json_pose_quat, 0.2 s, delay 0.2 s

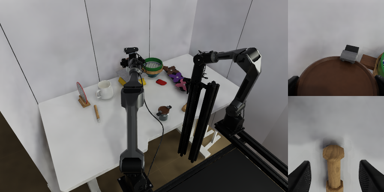R 240 -237 65, -7 13 -99, -90 -43 1, 49. L 587 -15 178, 84 -32 -43, -35 -94 0, 74. Camera -393 497 848, 64 -40 -66, -53 -85 0
{"right": {"position": [0.240, -0.237, 0.065], "rotation": [0.037, -0.842, 0.534, 0.067], "gripper": 0.049}, "left": {"position": [0.587, -0.015, 0.178], "rotation": [0.095, 0.832, -0.153, 0.524], "gripper": 0.074}}

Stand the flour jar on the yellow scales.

{"right": {"position": [0.236, -0.225, 0.025], "rotation": [0.093, -0.833, 0.522, 0.155]}, "left": {"position": [0.586, -0.017, 0.148], "rotation": [0.096, 0.834, -0.152, 0.522], "gripper": 0.033}}
